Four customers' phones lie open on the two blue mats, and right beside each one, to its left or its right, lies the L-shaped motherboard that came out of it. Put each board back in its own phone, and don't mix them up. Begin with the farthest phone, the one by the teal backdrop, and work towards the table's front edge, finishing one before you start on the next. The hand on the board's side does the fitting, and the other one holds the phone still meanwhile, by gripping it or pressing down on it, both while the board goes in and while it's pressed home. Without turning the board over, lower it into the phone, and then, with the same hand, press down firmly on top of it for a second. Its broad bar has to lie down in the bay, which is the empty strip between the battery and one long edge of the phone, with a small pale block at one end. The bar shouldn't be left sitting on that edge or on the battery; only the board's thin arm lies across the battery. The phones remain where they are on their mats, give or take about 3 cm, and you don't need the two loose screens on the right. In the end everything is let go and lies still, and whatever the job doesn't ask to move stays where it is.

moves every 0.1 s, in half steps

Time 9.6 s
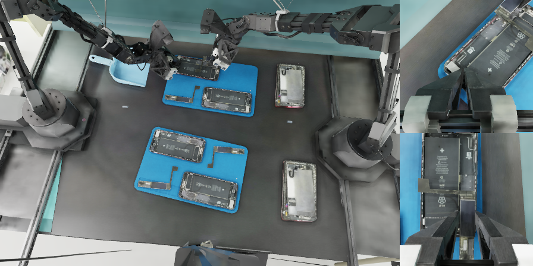C567 R514687401454588510519499598018 L487691401565564541552502415000

R389480520506502505490
R417478515506502505490
R441478511506500505490
R464472507507498507490
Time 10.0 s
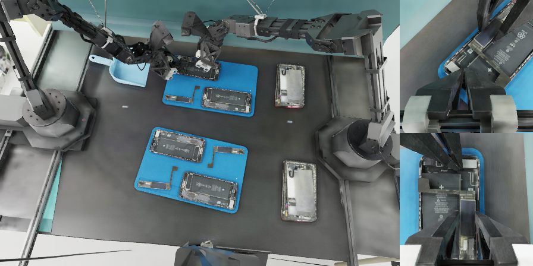C567 R502691402455589511520497598018 L487691401565564541552502415000

R478468506505500508490
R482462506505500508490
R482462506505500508490
R484462503505500508490
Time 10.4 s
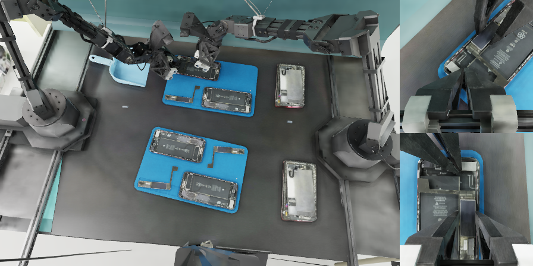C567 R502691403455588512520497598018 L487691401565564541552502415000

R484460503505500508490
R486462503505500508490
R486462503505500508490
R486462503505500508490
R486460501505500508490
R486460501503500508490
